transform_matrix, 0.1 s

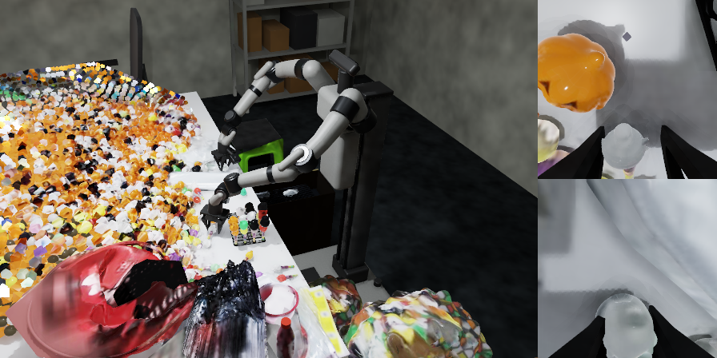R 391 -359 15, 8 3 -100, 94 32 8, 29. L 554 59 14, 12 3 -99, -79 61 -8, 42. Camera 868 1480 1242, -30 -77 -56, -93 36 0
right matrix: -0.326 0.942 0.076 0.391 0.945 0.325 0.030 -0.359 0.003 0.081 -0.997 0.015; gripper: 0.029
left matrix: -0.605 -0.786 0.124 0.554 -0.790 0.613 0.030 0.059 -0.100 -0.080 -0.992 0.014; gripper: 0.042

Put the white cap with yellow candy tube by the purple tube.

right matrix: -0.327 0.942 0.075 0.391 0.945 0.326 0.031 -0.359 0.004 0.080 -0.997 0.015; gripper: 0.000
left matrix: -0.608 -0.782 0.137 0.558 -0.789 0.615 0.011 0.057 -0.092 -0.101 -0.991 0.016; gripper: 0.045
